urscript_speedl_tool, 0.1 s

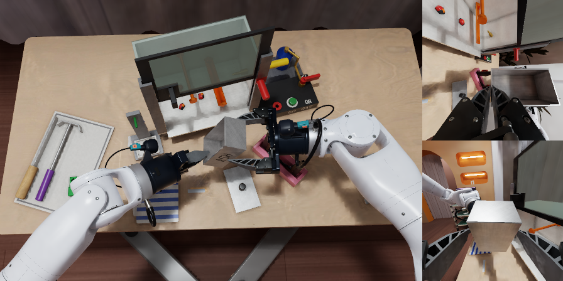R 46 753 254, -99 12 1, 2 9 100, 82. L -10 808 238, 80 38 46, 39 -92 8, 2. Camera 990, 0 95 32, 100 0 0

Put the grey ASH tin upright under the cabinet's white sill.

speedl(in_tool([0.000, 0.000, 0.000, 0.00, 0.00, 0.00]), a=5) # right
rq_move(1) # right
speedl(in_tool([0.000, 0.019, -0.004, -0.04, 0.01, 0.02]), a=5) # left
rq_move(255) # left
